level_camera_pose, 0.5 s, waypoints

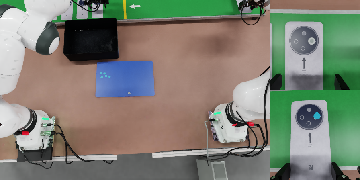R 700 931 845, -2 94 33, 100 0 5, 74. L -236 957 872, 1 99 16, 100 -2 6, 90. Camera 1029, 0 95 31, 100 0 0
R675733461498594533600500505074 L441739468501599516600498506090

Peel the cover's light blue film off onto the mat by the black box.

R657731446492594533598501522060 L443724457497599512598500519023
